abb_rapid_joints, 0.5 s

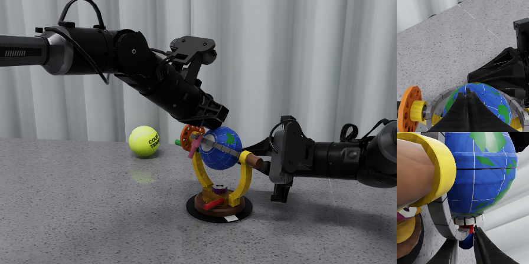R joints 8 116 -73 -75 -58 -6, 470 -67 81, 47 85 -21, 54 -9 84, 13. L joints -35 104 -91 -7 27 7, 437 -10 156, 64 -48 -60, -61 -79 -1, 0. Camera -311 -83 391, 94 12 -32, 13 -99 0
T_ROB_R: MoveAbsJ [8.3,116.1,-72.6,-75.0,-58.1,-6.1], vmax, fine, tool0;
T_ROB_R: g_MoveTo 13.0;
T_ROB_L: MoveAbsJ [-34.6,103.7,-90.8,-6.5,27.5,7.4], vmax, fine, tool0;
T_ROB_L: g_MoveTo 0.0;

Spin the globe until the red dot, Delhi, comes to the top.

T_ROB_R: g_MoveTo 9.1;
T_ROB_L: MoveAbsJ [-37.3,103.6,-91.2,-2.3,28.6,2.1], vmax, fine, tool0;
